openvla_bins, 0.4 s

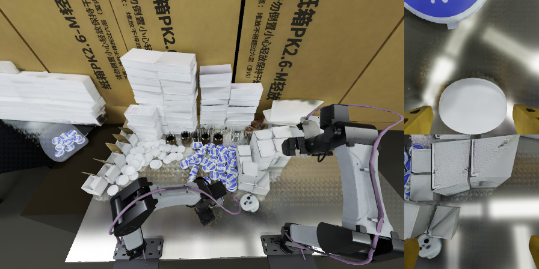R 378 58 626, 1 24 97, 100 -3 0, 94. L 2 369 756, 3 68 73, 51 62 -59, 68. Camera 826, -3 -66 -75

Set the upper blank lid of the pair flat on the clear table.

91 143 140 116 126 130 240 116 97 111 128 128 128 184
